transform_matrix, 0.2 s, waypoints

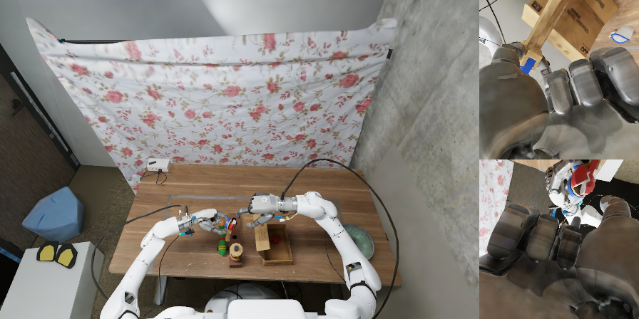R 405 38 388, -5 55 -83, -47 -75 -47, 36, tips -60 -139 235, -57 -186 235, -29 -144 135, -8 -146 131, 11 -151 124. L 420 112 279, -47 -75 -47, 88 -46 -14, 20, tips -66 151 222, -66 180 222, -32 151 125, -12 153 123, 9 160 116. Camera -103 62 1332, 67 0 -75, 0 -100 0
right matrix: 0.882 -0.468 -0.046 0.405 -0.368 -0.748 0.553 0.038 -0.294 -0.471 -0.832 0.388; gripper: 0.036; thumb: -0.060 -0.139 0.235; index: -0.057 -0.186 0.235; middle: -0.029 -0.144 0.135; ring: -0.008 -0.146 0.131; little: 0.011 -0.151 0.124
left matrix: 0.105 0.879 -0.466 0.420 0.478 -0.455 -0.751 0.112 -0.872 -0.144 -0.468 0.279; gripper: 0.020; thumb: -0.066 0.151 0.222; index: -0.066 0.180 0.222; middle: -0.032 0.151 0.125; ring: -0.012 0.153 0.123; little: 0.009 0.160 0.116

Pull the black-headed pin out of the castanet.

right matrix: 0.877 -0.477 -0.061 0.394 -0.328 -0.687 0.649 0.015 -0.351 -0.549 -0.759 0.408
left matrix: 0.082 0.875 -0.478 0.416 0.433 -0.463 -0.773 0.109 -0.898 -0.143 -0.416 0.289; gripper: 0.000
